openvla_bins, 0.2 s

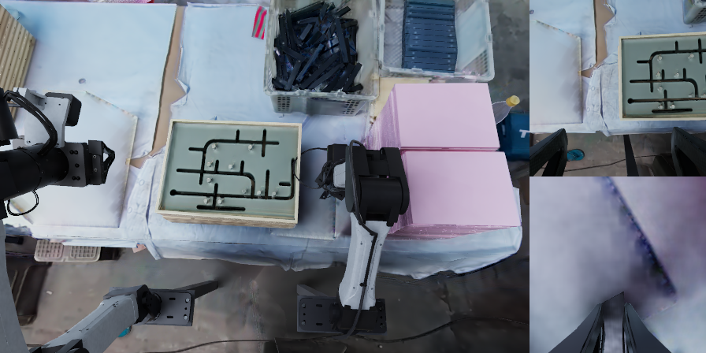R 225 26 1025, 15 8 99, 78 60 -17, 17. L -306 -39 527, 3 -23 97, 100 7 -1, 78. Camera 1006, -1 -28 -96

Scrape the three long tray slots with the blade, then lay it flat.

128 126 117 127 128 128 0 147 133 142 133 133 139 130
